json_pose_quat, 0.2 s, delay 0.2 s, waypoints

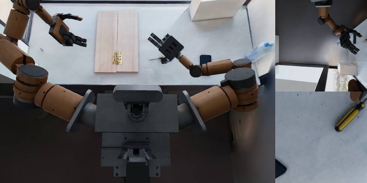R 430 -192 87, 20 -7 -98, -97 -16 -19, 150, tips -94 -45 167, -183 -205 113, -160 -230 108, -37 -90 42, -19 -109 35. L 503 360 258, 18 -98 10, -66 -19 -72, 151, tips -95 46 167, -180 205 118, -157 230 114, -37 91 42, -19 109 35. Camera -162 4 1267, 23 -1 -97, 0 -100 1
{"right": {"position": [0.430, -0.192, 0.087], "rotation": [0.038, -0.754, 0.648, -0.098], "gripper": 0.150, "thumb": [-0.094, -0.045, 0.167], "index": [-0.183, -0.205, 0.113], "middle": [-0.160, -0.230, 0.108], "ring": [-0.037, -0.090, 0.042], "little": [-0.019, -0.109, 0.035]}, "left": {"position": [0.503, 0.360, 0.258], "rotation": [0.212, 0.303, -0.600, 0.709], "gripper": 0.151, "thumb": [-0.095, 0.046, 0.167], "index": [-0.180, 0.205, 0.118], "middle": [-0.157, 0.230, 0.114], "ring": [-0.037, 0.091, 0.042], "little": [-0.019, 0.109, 0.035]}}

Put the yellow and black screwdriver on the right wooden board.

{"right": {"position": [0.404, -0.214, 0.076], "rotation": [0.040, -0.770, 0.626, -0.115], "thumb": [-0.094, -0.046, 0.167], "index": [-0.183, -0.204, 0.112], "middle": [-0.160, -0.229, 0.108], "ring": [-0.038, -0.091, 0.042], "little": [-0.019, -0.109, 0.034]}, "left": {"position": [0.503, 0.361, 0.258], "rotation": [0.212, 0.303, -0.601, 0.709], "thumb": [-0.094, 0.046, 0.167], "index": [-0.180, 0.205, 0.119], "middle": [-0.156, 0.229, 0.115], "little": [-0.019, 0.109, 0.034]}}
